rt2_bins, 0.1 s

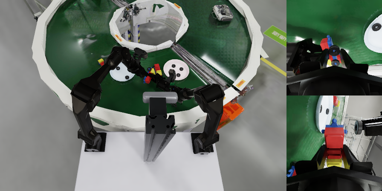R 382 -7 106, 66 72 -20, -1 28 96, 31. L 361 48 151, 17 -37 -91, 61 77 -19, 27. Camera -191 30 936, 47 0 -88, 3 -100 1

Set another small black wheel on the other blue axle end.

0 128 128 128 128 128 128 210 128 128 127 128 129 127 209
